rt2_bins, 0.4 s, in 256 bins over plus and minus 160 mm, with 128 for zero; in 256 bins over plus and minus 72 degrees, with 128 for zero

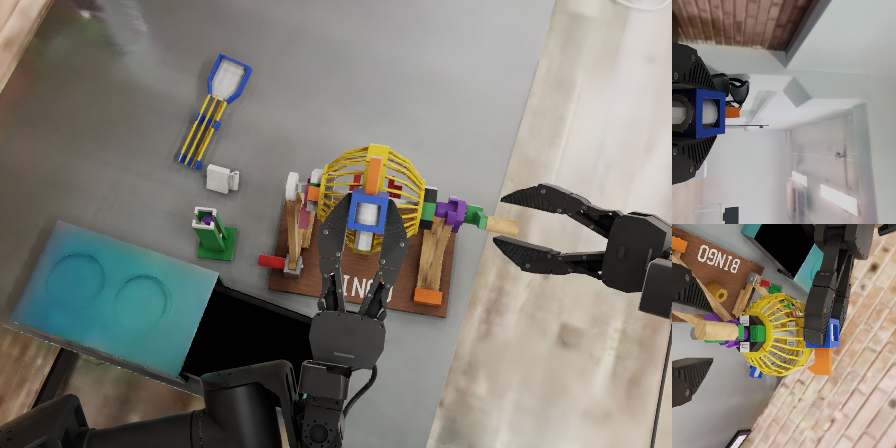R 433 -165 228, 41 81 -43, 84 -15 51, 43. L 433 2 281, 94 -17 29, -18 -98 0, 40. Camera 154 42 1013, 33 0 -94, -1 -100 0

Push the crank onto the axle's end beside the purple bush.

0 122 118 134 128 128 128 151 128 128 128 128 128 128 255
